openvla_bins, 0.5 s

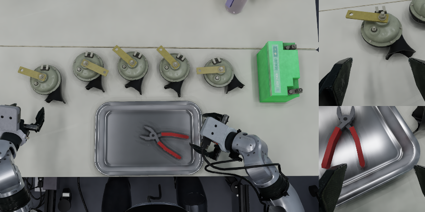R 108 66 855, -66 -20 72, 43 -89 15, 82. L -349 7 837, 8 -70 71, 99 14 2, 70. Camera 915, 1 -18 -98

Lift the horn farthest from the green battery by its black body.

92 131 128 127 122 127 255 138 118 130 132 130 118 218
